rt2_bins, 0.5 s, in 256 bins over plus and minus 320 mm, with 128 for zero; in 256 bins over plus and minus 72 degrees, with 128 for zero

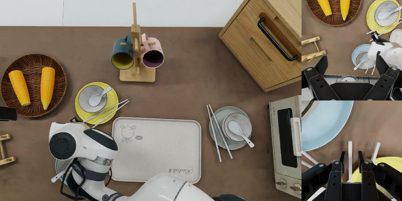R 482 254 28, 11 8 -99, 80 59 14, 26. L 512 389 367, 0 0 -100, 5 -100 0, 88. Camera 473 10 904, 15 -2 -99, -1 -100 2

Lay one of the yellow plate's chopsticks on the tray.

0 128 128 129 128 128 128 254 128 128 128 128 128 128 0
